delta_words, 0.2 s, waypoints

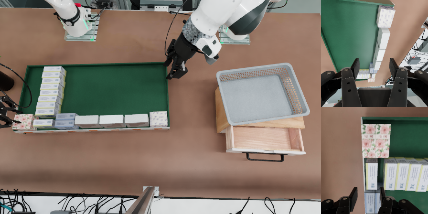R -639 823 226, 25 97 1, -3 -1 100, 44. L 25 640 356, -42 89 -18, 16 -12 -98, 58. Camera 1071, 0 95 32, 100 0 0

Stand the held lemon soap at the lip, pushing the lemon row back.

R right 4 up 7 away 5 open 1 L right 0 tipaway 0 close 1
